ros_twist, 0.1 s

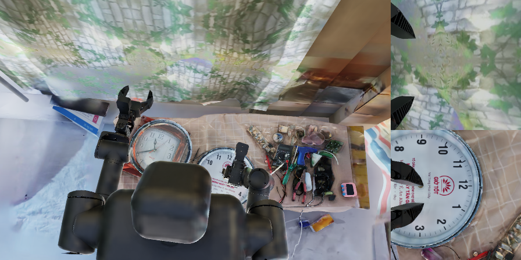R 249 -205 74, 13 -1 -99, -21 -98 -2, 31. L 587 220 223, 96 -16 -23, -16 -99 1, 94. Camera 2 -45 1420, 32 1 -95, 6 -100 1

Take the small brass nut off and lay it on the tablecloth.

right_twist: {linear: {x: -0.008, y: 0.026, z: -0.028}, angular: {x: 0.01, y: 0.18, z: -0.10}}
right_gripper: {position: 0.029}
left_twist: {linear: {x: 0.000, y: 0.000, z: 0.000}, angular: {x: 0.00, y: 0.00, z: 0.00}}
left_gripper: {position: 0.094}
